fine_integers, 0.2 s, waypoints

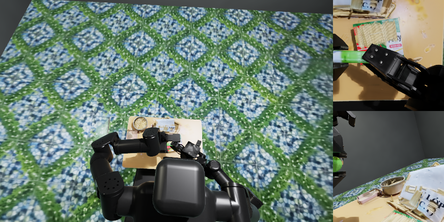R 307 -6 191, 47 86 -18, -34 -1 -94, 18. L 308 48 199, 1 -24 -97, -100 -3 0, 18. Camera 75 46 1335, 39 0 -92, 5 -100 2
30737,-631,19093,-16177,6838,-1509,1829,30777,4825,19882,21193,-20668,2603,1787

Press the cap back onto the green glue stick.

30310,-285,19266,-16128,6734,-1369,0,30614,4282,20053,20860,-20790,2788,0
